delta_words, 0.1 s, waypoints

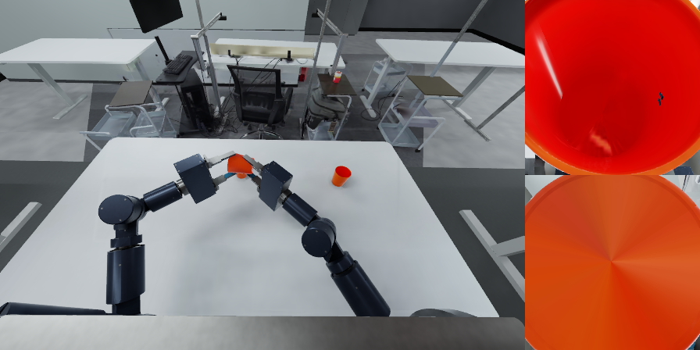R -50 445 394, -71 -8 70, -9 100 2, 57. L -96 441 394, 83 0 56, 0 -100 0, 82. Base. Head 0 52. Camera 675, 0 79 62, 100 -1 0

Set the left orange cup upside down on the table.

R right 6 down 2 tipaway 0 close 41 L left 13 down 3 away 1 tipaway 0 close 1 E500499
